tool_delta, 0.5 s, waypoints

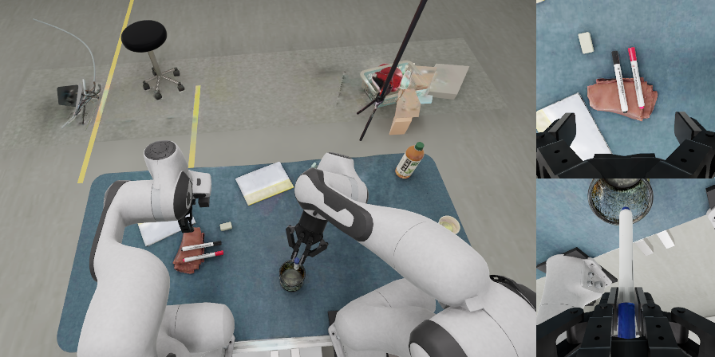R 71 938 294, -31 74 -60, 89 1 -46, 14. L -254 897 412, -1 100 -4, 8 -4 -100, 85. Camera 1192, -2 85 52, 100 2 0

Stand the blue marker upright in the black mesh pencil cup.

R565492566496490497486
